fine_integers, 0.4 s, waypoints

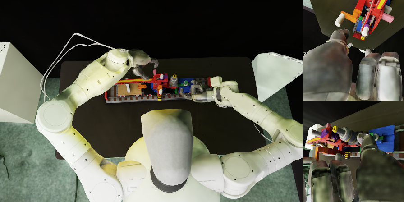R 446 -148 207, 80 48 -35, 51 -86 0, 57, tips -38 -63 203, -35 -128 203, -15 -76 99, 4 -80 92, 22 -87 79. L 487 42 303, -19 -29 -94, 83 -55 0, 58, tips -41 72 198, -39 140 198, -12 79 97, 5 80 91, 24 86 80. Camera 3 52 1301, 32 -1 -95, -7 -100 -1
44619,-14800,20708,-22719,-6265,-15783,5689,-3818,-6262,20344,-3465,-12774,20286,-1547,-7567,9944,371,-8023,9213,2206,-8714,7905,48733,4161,30281,25928,13911,-4624,5769,-4129,7205,19831,-3915,14009,19757,-1228,7917,9733,528,8026,9116,2449,8561,8035

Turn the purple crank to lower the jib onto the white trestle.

44282,-15166,20894,-22684,-6284,-15777,5965,-3813,-6275,20342,-3458,-12759,20284,-1542,-7559,9952,376,-8016,9220,2206,-8714,7905,48568,4521,30660,25909,13909,-4628,5968,-4110,7245,19825,-3892,13950,19754,-1222,7908,9744,529,8026,9117,2449,8561,8035
